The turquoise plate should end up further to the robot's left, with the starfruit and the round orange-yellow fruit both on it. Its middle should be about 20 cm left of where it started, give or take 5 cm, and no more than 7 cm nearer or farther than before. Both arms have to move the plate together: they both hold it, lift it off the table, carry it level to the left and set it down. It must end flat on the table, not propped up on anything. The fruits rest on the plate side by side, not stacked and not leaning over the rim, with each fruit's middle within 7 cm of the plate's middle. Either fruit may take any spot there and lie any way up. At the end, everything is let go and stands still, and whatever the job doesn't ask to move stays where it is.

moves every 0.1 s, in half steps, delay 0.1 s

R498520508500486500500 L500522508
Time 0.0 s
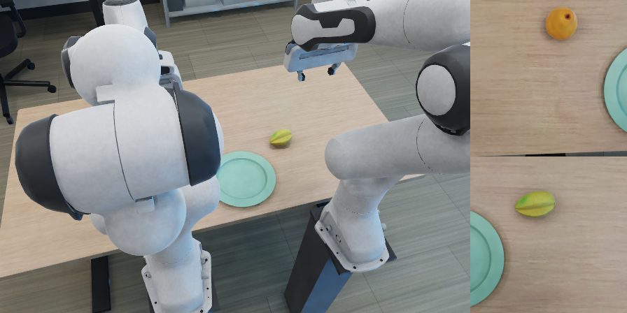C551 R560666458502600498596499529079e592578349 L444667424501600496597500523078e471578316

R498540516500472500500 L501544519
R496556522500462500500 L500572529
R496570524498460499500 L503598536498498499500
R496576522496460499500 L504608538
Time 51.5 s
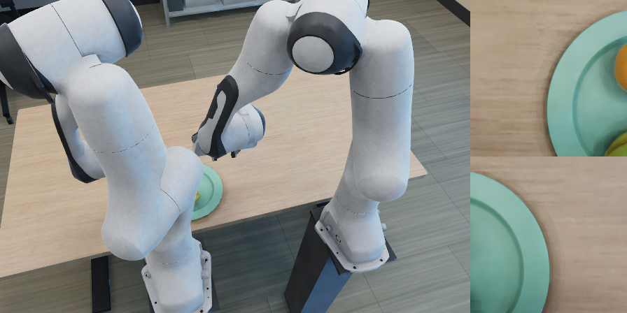C551 R493728432493600497596507527050e542584394 L429728415506600502596494526050e439578369

R493502504 L501504504
R493502504 L500502506
R495500503 L498500506
L498500506
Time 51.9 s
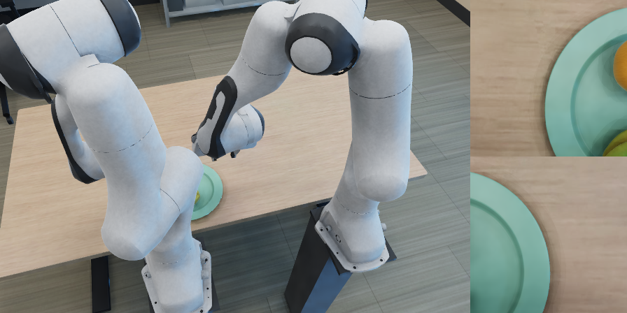C551 R493729432493600498596507527050e542584394 L429729415507600502596493526050e439579369

L499500504
hold
hold
hold
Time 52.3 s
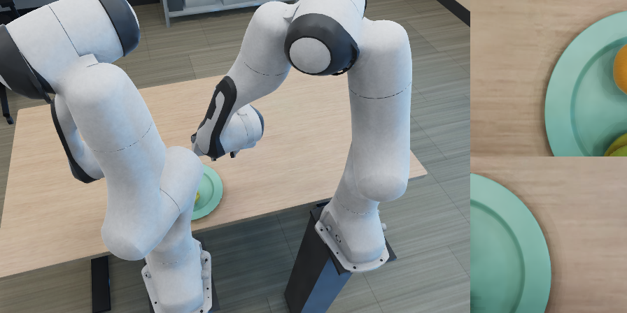C551 R492729433493600498596507527050e541584394 L429729415507600502596493526050e438579370

hold
hold
hold
hold
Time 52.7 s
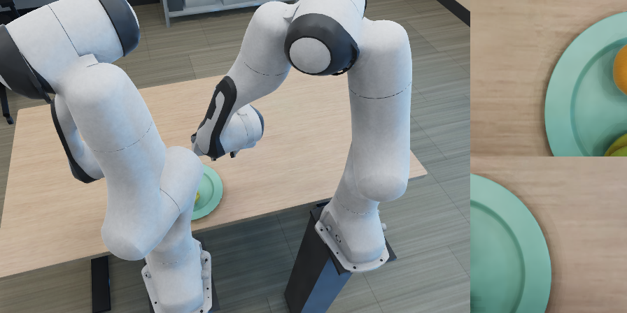C551 R492728433493600498596507527050e541584394 L429729416507600502596493526050e438579370

hold
hold
hold
hold
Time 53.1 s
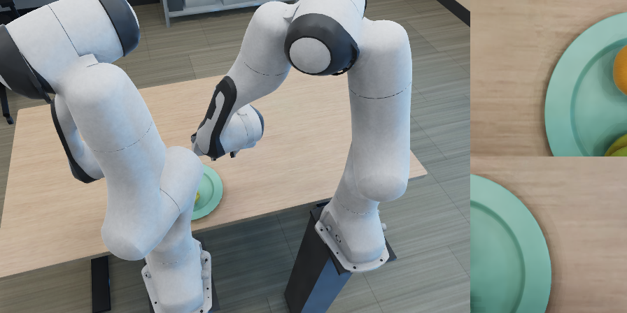C551 R492728433493600498596507527050e541584394 L429729416507600502596493526050e438579370

hold
hold
hold
hold
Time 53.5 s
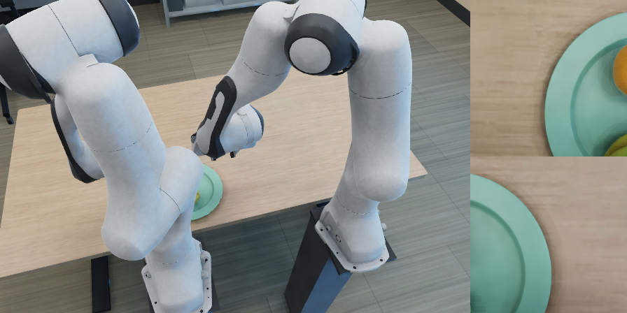C551 R492728433493600498596508527050e541584394 L429729416507600502596493526050e438579370

done
